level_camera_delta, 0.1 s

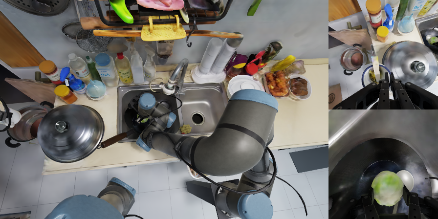R -66 923 333, -12 98 12, 60 -3 80, 62. L -526 547 190, 5 96 27, 99 0 -17, 7. Camera 863, 7 92 39, 100 -8 0

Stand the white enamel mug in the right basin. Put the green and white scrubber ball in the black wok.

R495539509500500500460 L500500500500500500493
